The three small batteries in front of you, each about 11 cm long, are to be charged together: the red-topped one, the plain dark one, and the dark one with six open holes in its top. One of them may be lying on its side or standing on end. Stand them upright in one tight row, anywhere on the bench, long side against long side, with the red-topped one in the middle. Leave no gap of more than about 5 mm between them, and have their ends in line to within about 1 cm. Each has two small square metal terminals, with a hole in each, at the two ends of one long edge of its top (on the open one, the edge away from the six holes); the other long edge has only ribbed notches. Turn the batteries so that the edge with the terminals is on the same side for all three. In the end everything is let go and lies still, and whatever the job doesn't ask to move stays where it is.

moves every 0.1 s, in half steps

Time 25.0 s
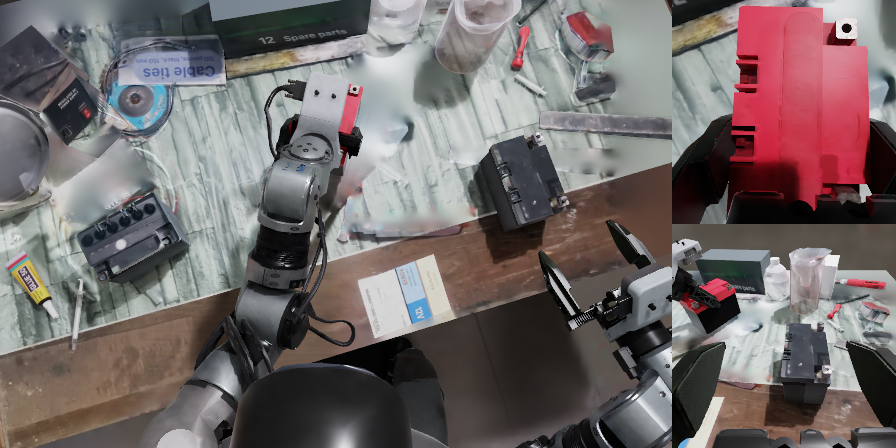C579 R569668277459525588591507540082e561677209 L499699319514580558597499477069e483665254

L499522498
L501514502501500502514
L501514494500500500513
L498514491497500502512
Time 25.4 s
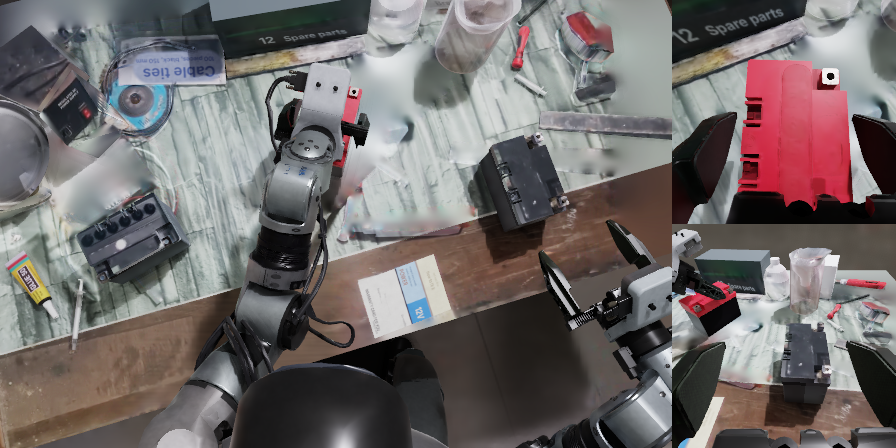C579 R569668277459525588591507540082e561677209 L500695323516573567597500477080e483665254

L492554462478500504500
L489558461476500505500
L492558462476500505500
L490532463476500505500
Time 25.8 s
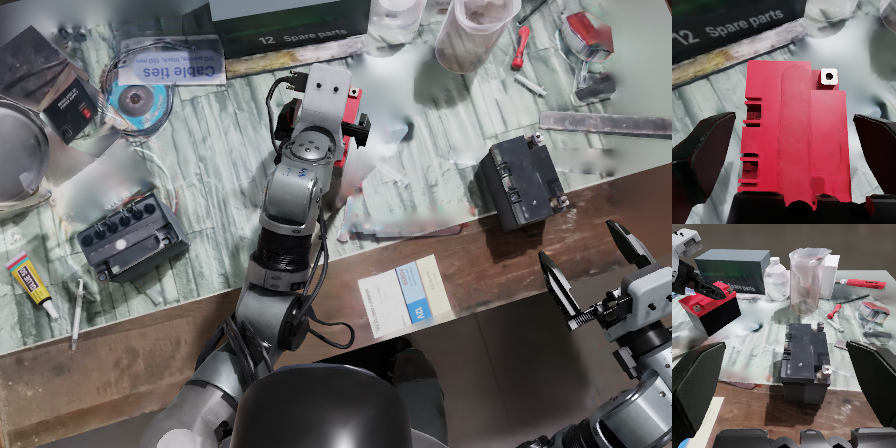C579 R569668277459525588591507540082e561677209 L500695323515574566597500477081e483665254

L490508463476500505500
L486476468484504502500
L481464471490508500500
L460488462495530496500
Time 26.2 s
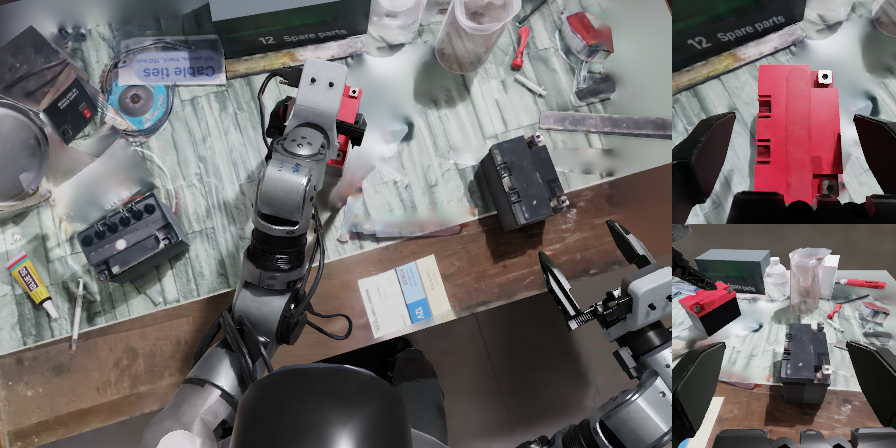C579 R569668277459525588591507540082e561677209 L497687321518574565596500473081e480664255

L447510455500548493500
L435524446504560492500
L453522436503568488500
L435518431503568483500
